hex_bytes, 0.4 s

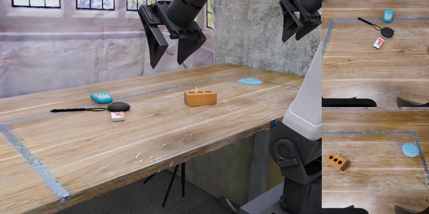R 406 101 1035, -47 68 57, 77 0 63, 74. L 16 120 719, -45 71 54, 78 1 63, 74. Camera 321, 0 30 95, 100 0 0

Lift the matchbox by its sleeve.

80080080080080080001086981DA5B7427268C4117
